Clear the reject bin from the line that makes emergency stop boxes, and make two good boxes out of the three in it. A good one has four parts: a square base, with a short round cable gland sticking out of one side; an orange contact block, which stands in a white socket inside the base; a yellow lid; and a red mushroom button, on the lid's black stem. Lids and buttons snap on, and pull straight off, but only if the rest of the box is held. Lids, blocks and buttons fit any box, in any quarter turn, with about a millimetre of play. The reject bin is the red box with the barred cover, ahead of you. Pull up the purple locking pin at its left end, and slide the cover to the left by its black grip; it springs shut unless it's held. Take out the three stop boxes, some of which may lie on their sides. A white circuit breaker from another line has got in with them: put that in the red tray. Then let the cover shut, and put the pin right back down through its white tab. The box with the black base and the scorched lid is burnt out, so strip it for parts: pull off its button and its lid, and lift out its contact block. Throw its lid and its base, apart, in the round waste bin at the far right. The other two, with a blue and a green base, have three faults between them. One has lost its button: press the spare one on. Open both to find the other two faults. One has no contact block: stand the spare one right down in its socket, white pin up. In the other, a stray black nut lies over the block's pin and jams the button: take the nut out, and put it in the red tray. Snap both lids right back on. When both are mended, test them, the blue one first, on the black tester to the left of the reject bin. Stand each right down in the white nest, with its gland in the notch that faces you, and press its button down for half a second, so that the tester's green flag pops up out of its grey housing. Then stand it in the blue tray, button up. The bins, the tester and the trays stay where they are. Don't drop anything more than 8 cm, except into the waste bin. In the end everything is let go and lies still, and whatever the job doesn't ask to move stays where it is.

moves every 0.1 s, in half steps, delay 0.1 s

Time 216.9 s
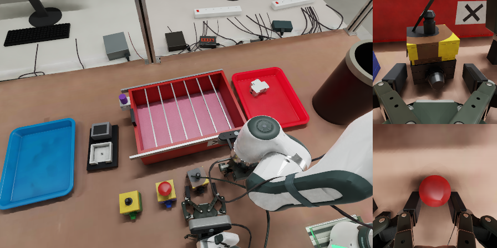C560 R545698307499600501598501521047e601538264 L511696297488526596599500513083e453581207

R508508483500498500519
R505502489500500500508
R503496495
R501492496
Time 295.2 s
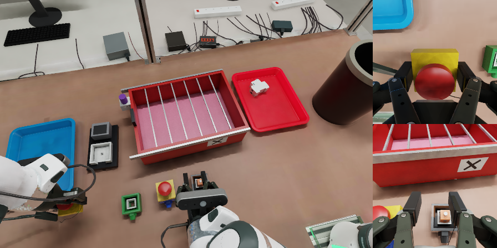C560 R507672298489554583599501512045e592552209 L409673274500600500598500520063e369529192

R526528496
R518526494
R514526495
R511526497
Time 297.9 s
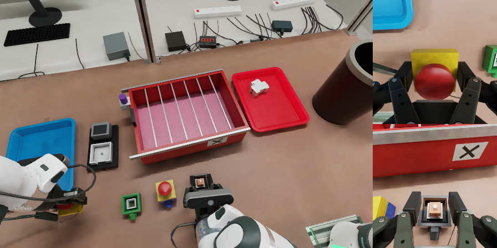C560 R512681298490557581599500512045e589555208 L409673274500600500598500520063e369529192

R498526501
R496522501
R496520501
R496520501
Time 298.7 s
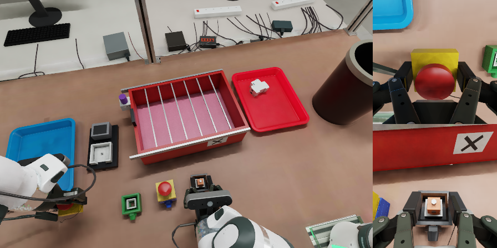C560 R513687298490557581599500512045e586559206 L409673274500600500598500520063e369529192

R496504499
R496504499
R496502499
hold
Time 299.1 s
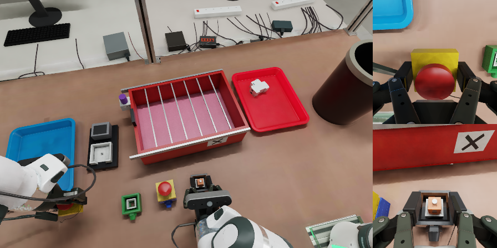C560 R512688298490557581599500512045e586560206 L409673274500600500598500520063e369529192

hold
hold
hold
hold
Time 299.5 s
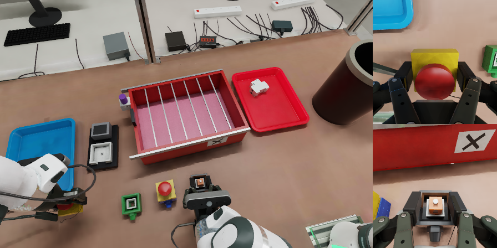C560 R512688298490557581599501512045e585560206 L409673274500600500598500520063e369529192

hold
R500498500500500500460
R500498500500500500460
R500498500500500500460
R502498500500500500472
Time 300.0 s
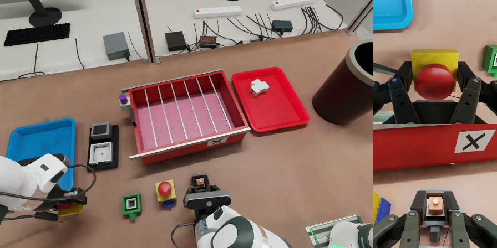C560 R512688298490557581599501512025e585560206 L409673274500600500598500520063e369529192

R502498500500500500479
R502498500500500500479
R502498500500500500479
R502498500
R502498500
R502498500
R502498500
R502494499
R502490499
R500480498
R501470496
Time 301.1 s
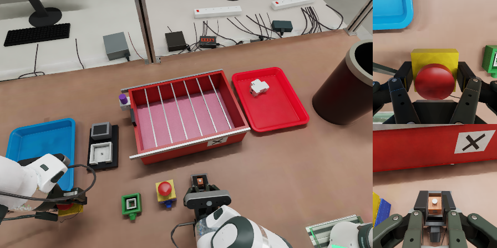C560 R512687298490557581599501512021e586560206 L409673274500600500598500520063e369529192

R501464494
R504460493
R509462490
R513466489
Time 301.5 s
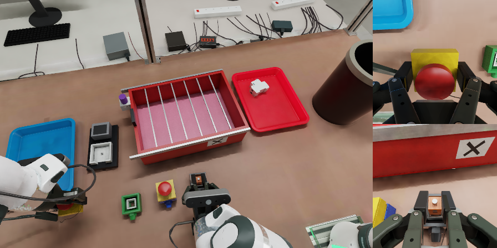C560 R510684299489556582599503512021e587559205 L409673274500600500598500520063e369529192

R517454490498498493490
R519442488498498493490
R515424487496498493490
R514410483496498493490
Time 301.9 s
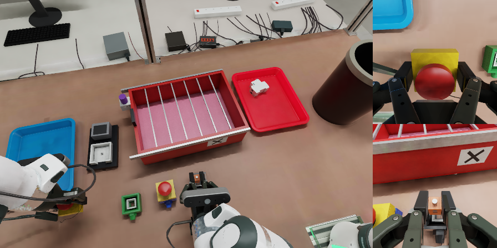C560 R508678300488555583599504512021e590556206 L409673274500600500598500520063e369529192

R505406479494496490490e570416558
R497406477492496490490e567420562
R476418471492496490490
R456428469494498492490
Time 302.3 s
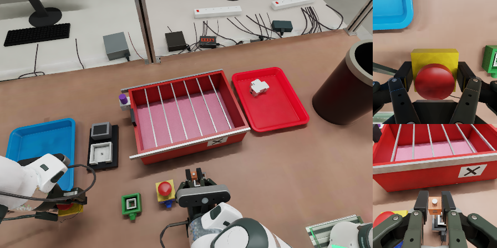C560 R505664298487554583599504514021e596549209 L409673274500600500598500520063e369529192

R438450466494498492490
R426464467496498493490
R421486468498498491490
R417500476500498492490
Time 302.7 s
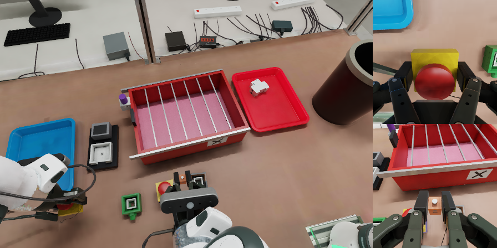C560 R495656292485557581599504516021e597547212 L409673274500600500598500520063e369529192

R414510483502498492490
R410516488506500493490
R408524490508500494490
R404528489508500494490
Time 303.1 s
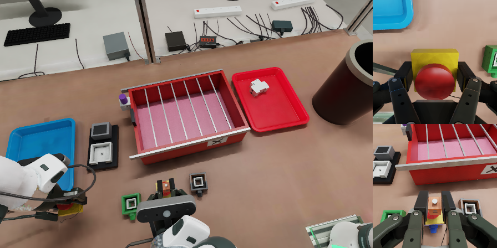C560 R483657287484559579598504517021e591551212 L409673274500600500598500520063e369529192

R429522495508500494490
R429522495508500494490e445568480
R428524493506500493490e446570485
R437516495506500493490
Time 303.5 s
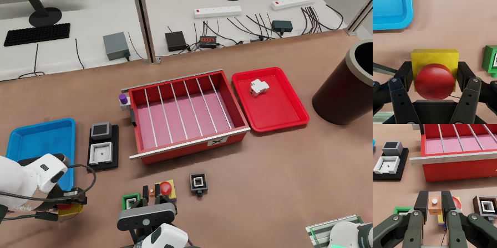C560 R472663284483558579598503518021e583560209 L409673274500600500598500520063e369529192

R432522493505500495490
R426528492505500495490
R435524496503500495490
R435528496503500495490
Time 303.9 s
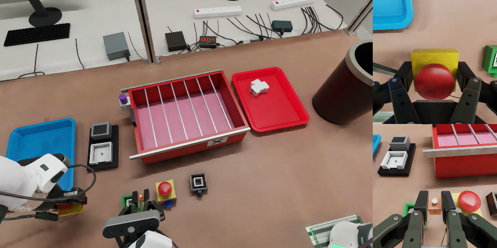C560 R464668281482558580598503520021e577569208 L409673274500600500598500520063e369529192

R439530497
R443528498
R451520498
R460516503
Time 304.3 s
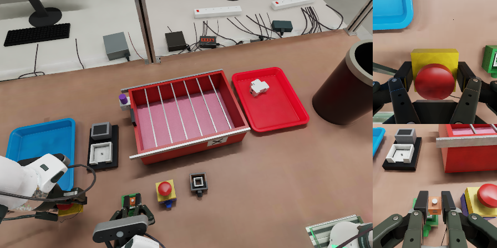C560 R456675279482557580598502520021e571577208 L409673274500600500598500520063e369529192

R468512504
R476508504
R480504505
R482500506
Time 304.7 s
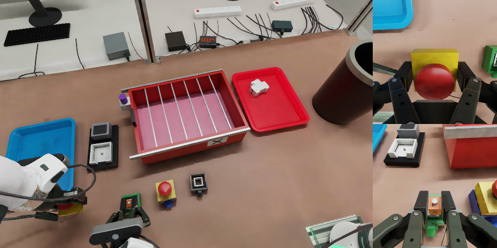C560 R453680279482557580598502521021e568582209 L409673274500600500598500520063e369529192

R486492507
R488486507
R490482508
R492484508
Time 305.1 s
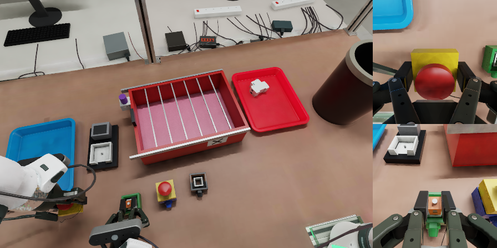C560 R452683278482557580598502521021e567585209 L409673274500600500598500520063e369529192

R492488508
R494492509
R494494509
R492492508
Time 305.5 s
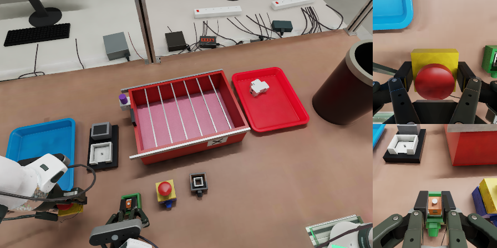C560 R452683278482557580598501521021e567585209 L409672274500600500598500520063e369529192

R492490508
R492490508
R492490508
R492490508
R492490508
R494490507
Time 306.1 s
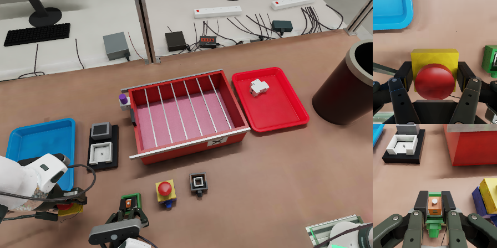C560 R451683279483557581598501520021e566586210 L409672274500600500598500520063e369529192

R497490503
R500492500
R501496496
R503498497
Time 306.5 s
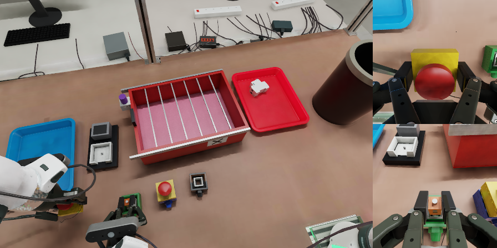C560 R450682280484557581598500519021e566586211 L409672274500600500598500520063e369529192

R502498499
R504498499
R504498499
R504498499
R504498499
R504498499
R504498499
R504498499
R504498499
R504498501
R504498501
R503498503
R503498503
R503498503
R503500503
R502502500
R500506500
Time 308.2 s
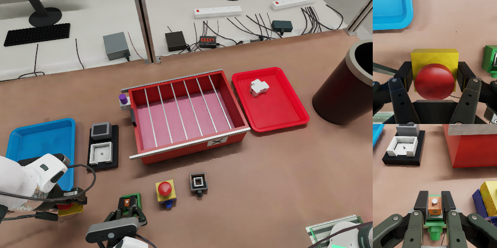C560 R451682280484557581598500519021e566586211 L409672274500600500598500520063e369529192

R500510500
R498512501
R498512501
R496512501
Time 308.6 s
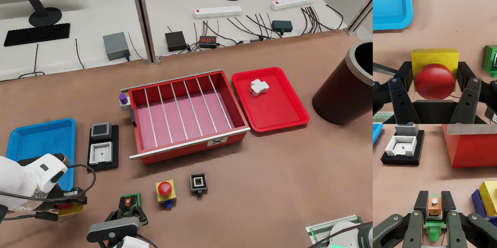C560 R451683280485557581598500519021e566586211 L409672274500600500598500520063e369529192

R494512499
R494510499
R492510498
R492510498
R492510498
R492510498
R492508498
R492506500
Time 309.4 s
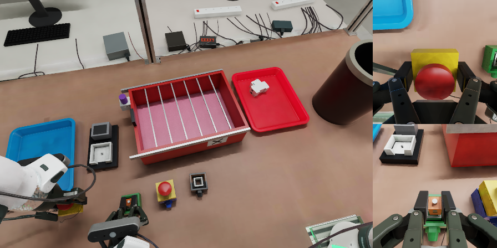C560 R451684280485557581598499519021e566586211 L409673274500600500598500520063e369529192

R494506501
R494504501
R496502501
R495502503
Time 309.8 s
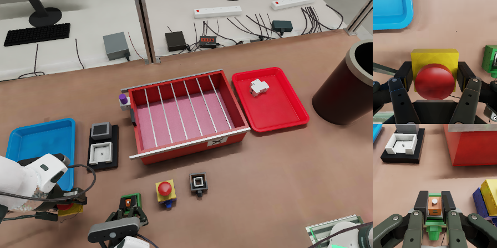C560 R451684280484557580598500520021e566587211 L409673274500600500598500520063e369529192

R497500503
R497500503
hold
R496498501
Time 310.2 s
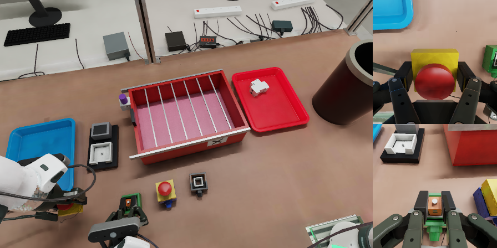C560 R451685280484557581598500519021e565587211 L409673274500600500598500520063e369529192

R498496500
R499496498
hold
hold
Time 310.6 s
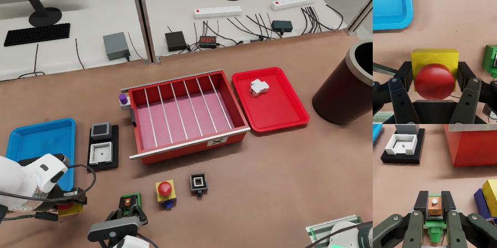C560 R450684280484557581598501519021e565587211 L409673274500600500598500520063e369529192

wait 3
R502506499
R502512499
R502516500
R501520502
R501524502
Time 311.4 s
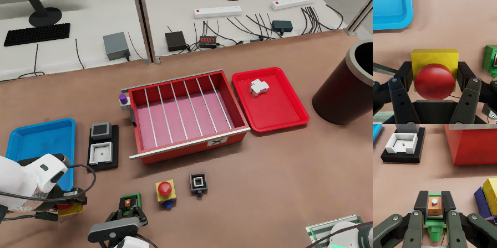C560 R451685280484557580598500520021e565588211 L409673274500600500598500520063e369529192

R500524502
R498518501
R496512501
R496506501
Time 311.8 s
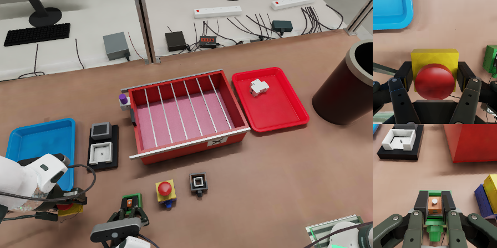C560 R451688280484557581598500519021e565589211 L409673274500600500598500520063e369529192

R496506501
R496506501
R496506501
R496506501
R496506501
R498506501
R498506501
R500506500
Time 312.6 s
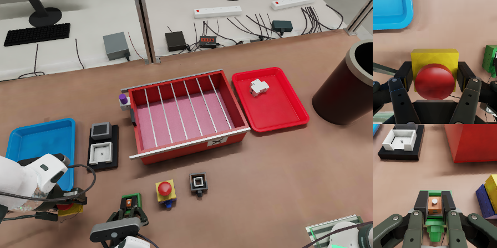C560 R451688280484557581598500519021e565589211 L409673274500600500598500520063e369529192

R500506500
R500502500
R500498500
R500500500500498500524
R500500500500498500524
R500500500500498500524
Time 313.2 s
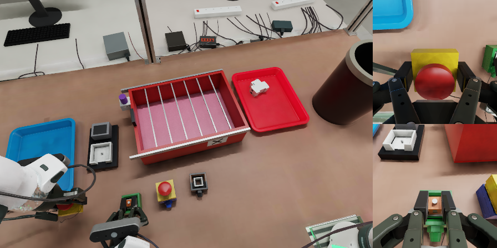C560 R450688280484557581598500519025e564590211 L409673274500600500598500520063e369529192

R502498500500498500516
R502494500
R502492500
R502492500
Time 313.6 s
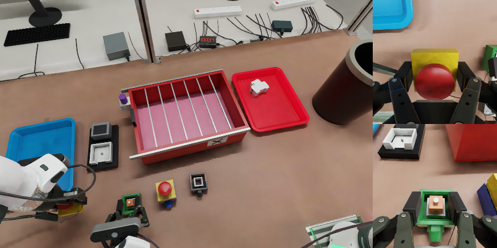C560 R450689280484557581598500520045e564590211 L409673274500600500598500520063e369529192

R502492500
R504492501
R506492501
R506494501
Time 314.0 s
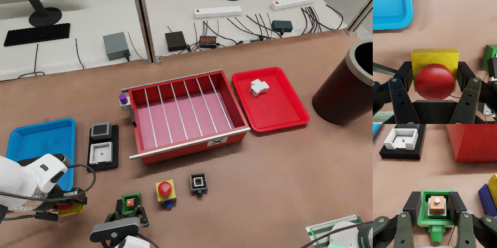C560 R450689280483557580598501520045e564590211 L409673274500600500598500520063e369529192

R506494499
R511480490
R515464479
R544454474508500500500
R571448472514500501500
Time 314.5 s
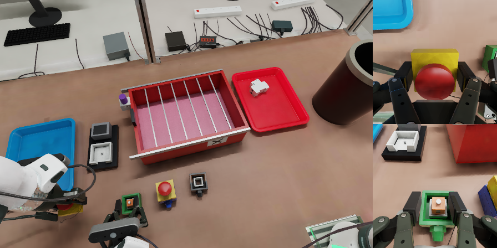C560 R449686279482557581598502521045e565589210 L409673274500600500598500520063e369529192

R571460480513500499500
R587476480516500500500
R595488484516500502500
R574492493514500501500
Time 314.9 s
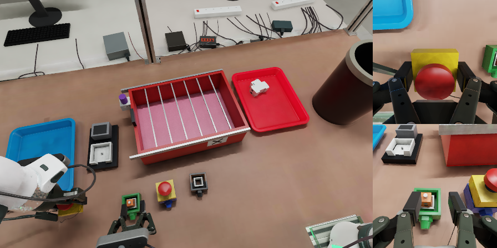C560 R458681275482552584598501520045e571584203 L409673274500600500598500520063e369529192

R580498491516498502537e551486445
R583498488516496502537e556492440
R566496491514496501536
R573500489518496502524
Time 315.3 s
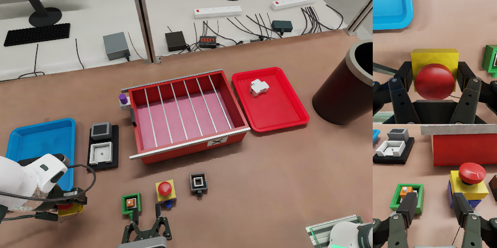C560 R469682273482546587598501520064e578583196 L409673274500600500598500520063e369529192

R573502489520496503513
R559504494517496504500
R554510499517496504500
R542514504516494502500
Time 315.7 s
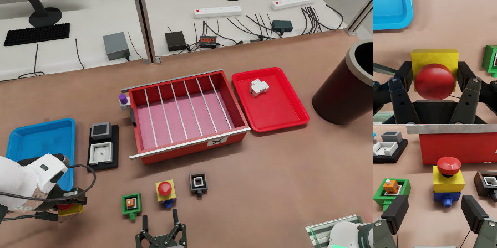C560 R479683270482541589598501519082e584582189 L409673274500600500598500520063e369529192

R533518508516494502500
R525516508516494502500
R514518512514494501500
R503518513512494501500
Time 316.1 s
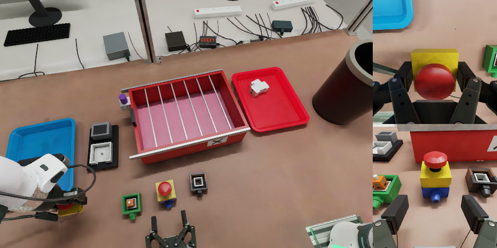C560 R485686270482539591598501519082e587583186 L409673274500600500598500520063e369529192

R497518514510494502500
R494520515510494502500
R492520515508494500500
R492522515508494500500
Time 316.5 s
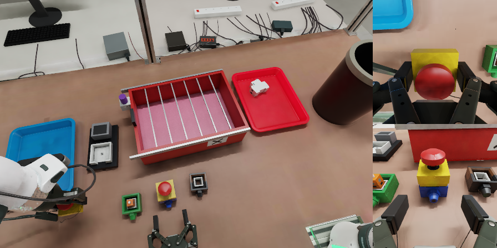C560 R486688271481537591598501520082e587586185 L409673274500600500598500520063e369529192

R493520513508494500500
R493516511506496499500
R491514510506496499500
R492512508506496499500
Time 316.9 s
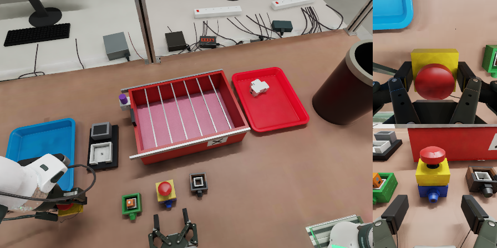C560 R486689272481536591598501520082e587587185 L409673274500600500598500520063e369529192

R492512506506496499500
R492512506506496499500
R492510506506496501500
R491508504
R491504502
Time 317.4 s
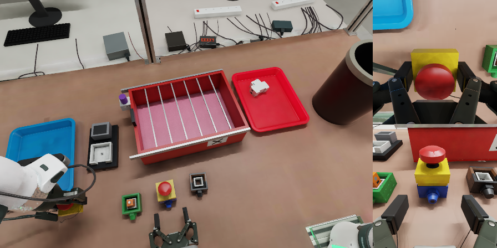C560 R486690273480534592598500521082e587588185 L409673274500600500598500520063e369529192

R492500498
R495498497
R497498497
hold
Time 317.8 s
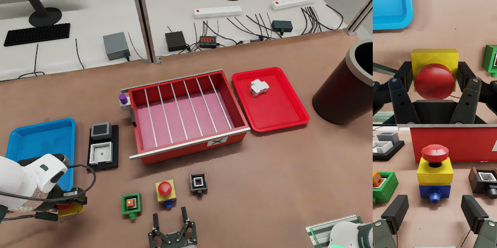C560 R485691273479533592597501522082e586590184 L409673274500600500598500520063e369529191

hold
R504498501
R504498499
R504498499
R504498499
R504498499
R504498499
R504498499
R504498499
R504498499
R504498499
R504498499
R504498499
L506482499
L512462501
L539452501
L565446506
